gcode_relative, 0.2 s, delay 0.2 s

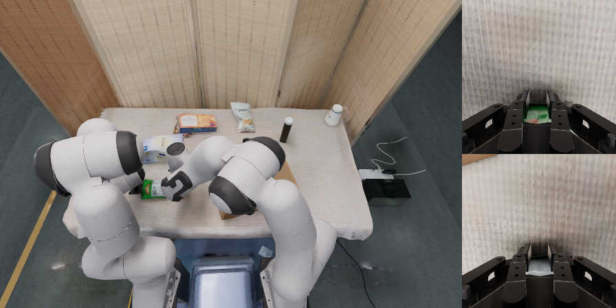R 377 173 24, -1 2 -100, -100 -2 0, 24. L 376 389 25, 1 -3 -100, 100 2 1, 24. Camera -157 -24 1125, 55 -2 -83, 0 -100 2

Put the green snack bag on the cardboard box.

T1 G91 G1 X-0.1 Y-0.2 Z7.9 A0.0 B0.0 C0.0 S23.7
T2 G91 G1 X0.1 Y0.3 Z7.6
